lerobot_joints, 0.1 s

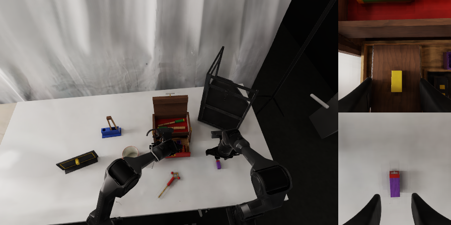R joints 12 89 -50 1 55 10, 255 -251 80, 0 0 -100, -1 -100 0, 36. L joints -51 117 -78 33 43 -68, 353 17 52, 44 6 -89, -4 -100 -9, 54. Camera -121 25 1057, 56 -4 -82, -9 -100 -1
{"right_j1.pos": 12.4, "right_j2.pos": 88.7, "right_j3.pos": -50.2, "right_j4.pos": 1.3, "right_j5.pos": 54.8, "right_j6.pos": 9.5, "right_grip.pos": 36, "left_j1.pos": -50.9, "left_j2.pos": 116.8, "left_j3.pos": -78.1, "left_j4.pos": 32.8, "left_j5.pos": 43.4, "left_j6.pos": -68.0, "left_grip.pos": 54}

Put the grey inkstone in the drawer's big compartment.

{"right_j1.pos": 12.4, "right_j2.pos": 88.7, "right_j3.pos": -50.2, "right_j4.pos": 1.3, "right_j5.pos": 54.8, "right_j6.pos": 9.5, "right_grip.pos": 37, "left_j1.pos": -50.8, "left_j2.pos": 118.1, "left_j3.pos": -77.8, "left_j4.pos": 33.2, "left_j5.pos": 41.9, "left_j6.pos": -69.5, "left_grip.pos": 14}
